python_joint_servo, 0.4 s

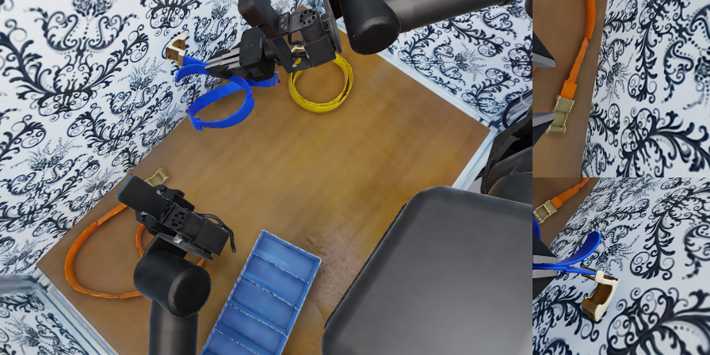R joints 86 -105 -70 -121 -84 8 -9, 509 -180 302, 71 55 -44, 61 -79 -1, 6. L joints -21 29 -44 -119 75 31 81, 462 104 173, 75 14 -64, 17 -98 -1, 45. Camera 176 51 840, 19 -22 -96, -76 -65 0
right.servo_j([1.504, -1.828, -1.219, -2.108, -1.466, 0.137, -0.164])
right.gripper.move(0.006)
left.servo_j([-0.364, 0.512, -0.766, -2.077, 1.313, 0.542, 1.422])
left.gripper.move(0.045)

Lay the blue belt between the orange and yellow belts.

right.servo_j([1.536, -2.024, -1.024, -1.998, -1.529, 0.073, -0.349])
right.gripper.move(0.000)
